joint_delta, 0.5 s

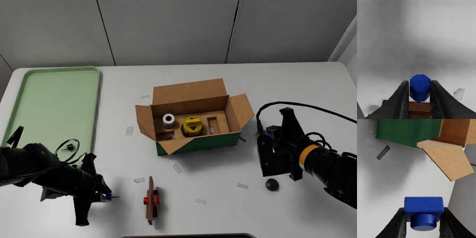R joints 14 68 -21 -59 2 -35, 288 -234 152, 71 18 -68, 64 23 73, 26. L joints -12 91 -26 -47 34 -66, 182 176 49, -2 -40 -92, 100 6 -5, 16. Camera -1 -2 698, 53 -1 -85, -2 -100 0

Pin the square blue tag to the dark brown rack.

R615561592587250654489 L256469565329385491484
